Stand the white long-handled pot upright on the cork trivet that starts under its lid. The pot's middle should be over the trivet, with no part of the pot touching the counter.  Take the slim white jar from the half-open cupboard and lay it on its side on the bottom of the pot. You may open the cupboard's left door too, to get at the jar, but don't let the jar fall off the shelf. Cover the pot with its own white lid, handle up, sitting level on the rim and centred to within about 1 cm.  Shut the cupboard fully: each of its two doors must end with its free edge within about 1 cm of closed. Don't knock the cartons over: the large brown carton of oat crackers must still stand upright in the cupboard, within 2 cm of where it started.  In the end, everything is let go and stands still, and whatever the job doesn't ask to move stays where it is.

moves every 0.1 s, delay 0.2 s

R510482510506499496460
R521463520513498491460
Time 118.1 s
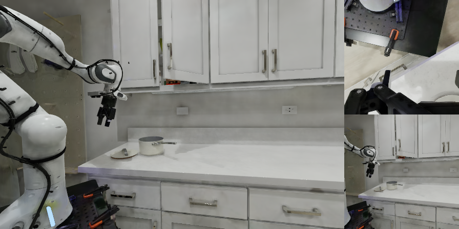C502 R400523440478596481423495563087e357440349

R530446529519497487460
R536435531522496485470
R539432531522496484480
R540433530522495484490
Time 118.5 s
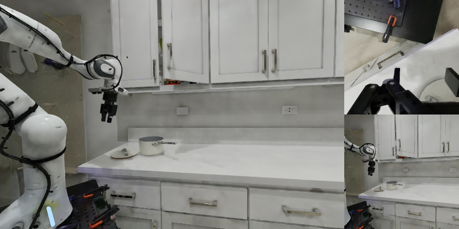C502 R404514446485599493422492562059e355441347

R541434530521495484500
R542435530521495484500
R542435531521496484500
R542435531521496483500
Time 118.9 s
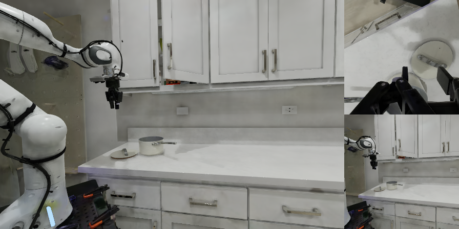C502 R414495456499599516418490557043e353444343

R541434531520496483500
R541434530520496483500
R540434530520496483500
R541434531520495484500
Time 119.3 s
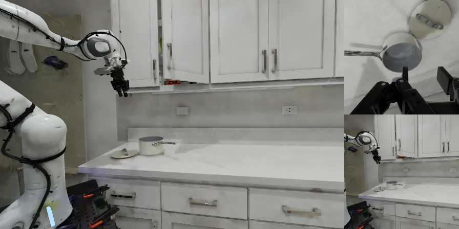C502 R424476467512591539415489552043e353444342

R540434532520495484500
R539434534520495485500
R537434537521495485500
R536434539521494486500
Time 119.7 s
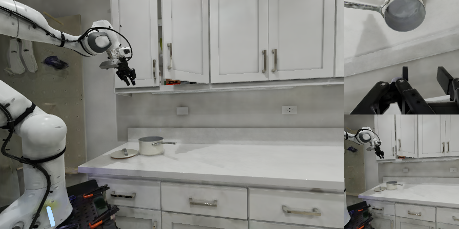C502 R435457475525577558413493548043e354444342

R535435541521494486500
R536435542521494486500
R537440548519494487500
R539445554517494488500
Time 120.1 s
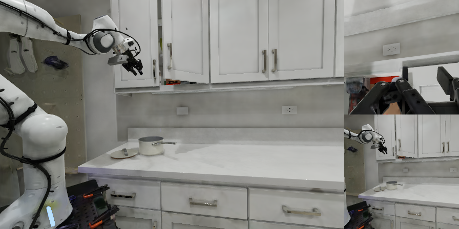C502 R445438485534558574410496544043e359441345

R536458556513495491500
R534469556510496493500
R530476552507497494500
R523480541505498496500
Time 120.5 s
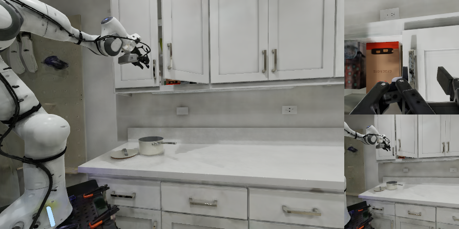C502 R454425498536541584409498540043e368436352

R519484535504498497500
R516486530503498497500
R514488527503498497500
R513489525502498498500
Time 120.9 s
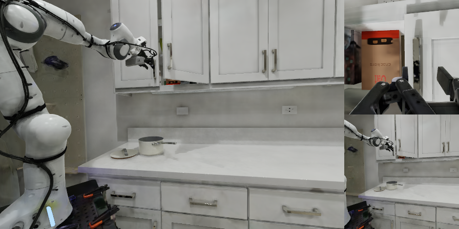C502 R460422509536537585408499540043e375433362

R512490522502498498500
R511490519502499498500
R510490517502499498500
R509490516502499498500
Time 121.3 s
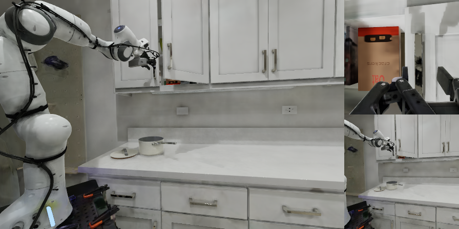C502 R462422515536537586408499539043e378433367

R508491515502499498500
R507491515502499498500
R506491513502499498500
R505491510502499498500
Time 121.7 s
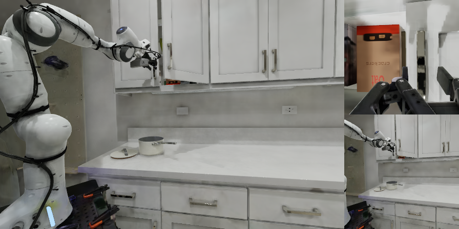C502 R464422518536537586408499539043e380432370

R504491508502499498500
R503491506502499498500
R503491505502499498500
R503491505502499498500
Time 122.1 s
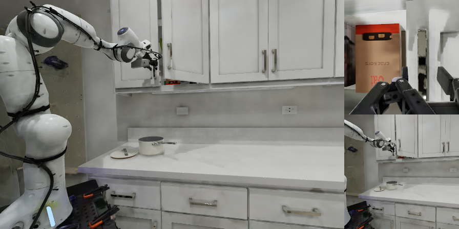C502 R465422519536537586408499539043e381432371

R503493505
R503496504
R502498502
hold
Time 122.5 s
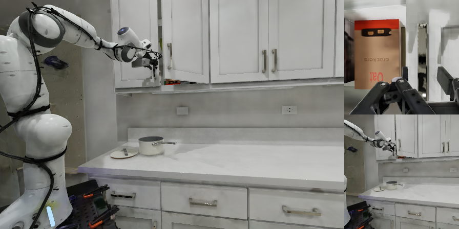C502 R465420520536535587408500538043e381432372

hold
hold
hold
hold
